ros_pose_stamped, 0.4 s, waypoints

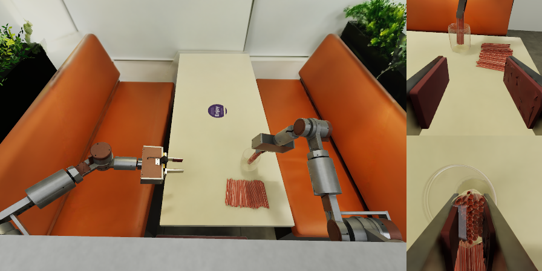R 562 -270 135, 27 21 -94, 0 -98 -22, 13. L 453 97 181, 14 -95 -30, -99 -14 1, 45. Base. Camera 62 0 921, 60 0 -80, 1 -100 1
right_pose: {position: {x: 0.5623, y: -0.2699, z: 0.1352}, orientation: {x: -0.985, y: 0.014, z: -0.134, w: 0.109}}
right_gripper: {position: 0.0129}
left_pose: {position: {x: 0.4535, y: 0.0975, z: 0.1812}, orientation: {x: 0.610, y: -0.525, z: 0.447, w: 0.391}}
left_gripper: {position: 0.0447}
base: {forward: 0.0000, left: 0.0000, turn_left: 0.000}

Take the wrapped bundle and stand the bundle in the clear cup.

right_pose: {position: {x: 0.5605, y: -0.2702, z: 0.1294}, orientation: {x: -0.985, y: 0.015, z: -0.130, w: 0.109}}
right_gripper: {position: 0.0118}
left_pose: {position: {x: 0.4535, y: 0.0975, z: 0.1812}, orientation: {x: 0.611, y: -0.525, z: 0.447, w: 0.390}}
left_gripper: {position: 0.0449}
